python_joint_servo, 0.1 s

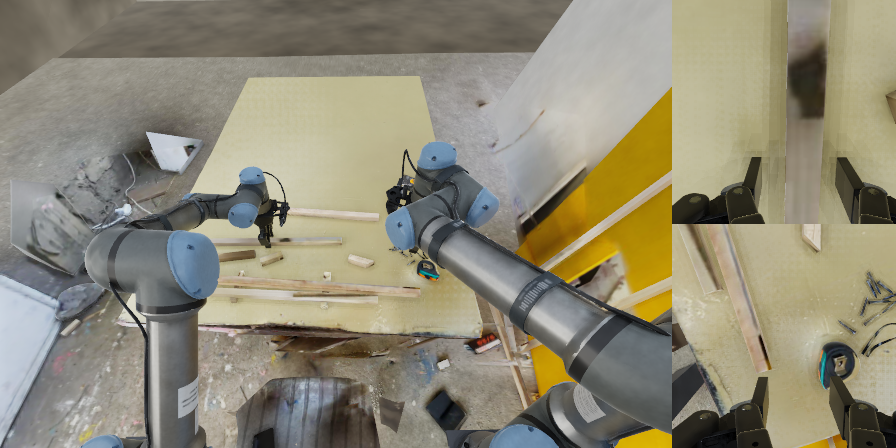R joints -62 -93 -103 -74 90 -39, 501 -282 216, -1 0 -100, 92 -39 0, 43. L joints -95 -135 -77 -61 89 85, 700 196 -11, -6 -1 -100, -100 2 5, 51. Camera -42 -68 951, 65 1 -76, -2 -100 -3
right.servo_j([-1.075, -1.620, -1.803, -1.293, 1.575, -0.689])
right.gripper.move(0.043)
left.servo_j([-1.662, -2.357, -1.351, -1.059, 1.557, 1.481])
left.gripper.move(0.051)

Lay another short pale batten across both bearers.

left.gripper.move(0.048)
